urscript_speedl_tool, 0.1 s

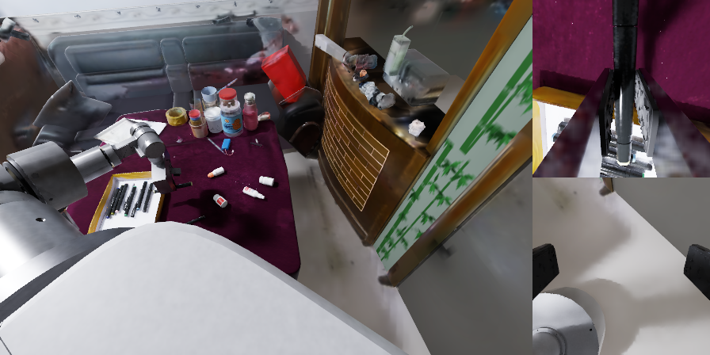R 511 818 27, 24 90 36, 81 1 -58, 94. L -376 778 632, -3 99 15, 27 15 -95, 14. Base. Head 34 49. Camera 870, -1 75 66, 100 1 0

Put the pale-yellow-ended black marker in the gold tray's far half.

speedl(in_tool([0.000, 0.000, 0.000, 0.00, 0.00, 0.00]), a=5) # right
rq_move(1) # right
speedl(in_tool([-0.098, -0.354, -0.068, 0.53, -0.05, -1.58]), a=5) # left
rq_move(255) # left
set_base([0.000, 0.000, 0.00])
set_head([0.00, 0.00])
